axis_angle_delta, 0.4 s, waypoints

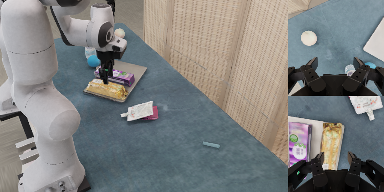R 327 67 119, 0 -1 -100, -69 -72 0, 53. L 539 456 191, 0 -1 -100, -40 -92 1, 80. Camera -71 -918 890, 39 66 -64, 86 -51 0

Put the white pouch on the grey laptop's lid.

right position: -0.8 -14.8 -2.5; rotation: 0.00 0.02 1.00 28.1; gripper: 3.4
left rotation: -0.90 -0.14 -0.42 0.1
